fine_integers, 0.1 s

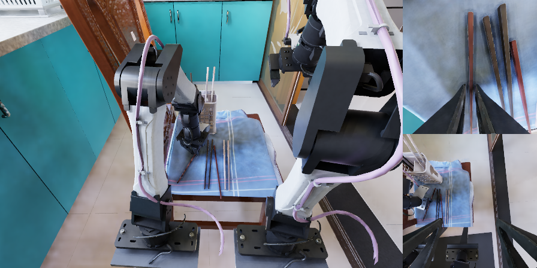R 279 -191 323, 49 0 -87, 1 -100 1, 90. L 333 86 18, 9 -4 -99, -33 -94 0, 15. Camera -240 1 556, 78 8 -62, 7 -100 -4
27855,-19116,32307,30352,144,7906,8960,33281,8641,1813,30746,-5183,1544,1491

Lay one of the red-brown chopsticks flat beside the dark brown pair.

27847,-19102,32310,30359,147,7906,8960,33175,8612,1617,30768,-5189,1531,1606
